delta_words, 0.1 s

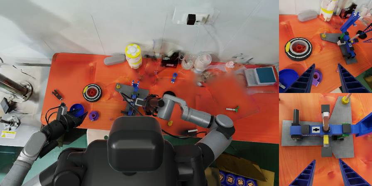R 31 1143 303, -43 85 29, 22 -21 95, 50. L -315 1037 231, 55 50 67, 83 -29 -47, 50. Camera 1244, 0 95 31, 100 0 0

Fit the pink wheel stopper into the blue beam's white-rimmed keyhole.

R right 5 up 1 near 2 tipnear 1 cw 1 tipleft 1 open 1 L right 0 tipaway 0 open 1
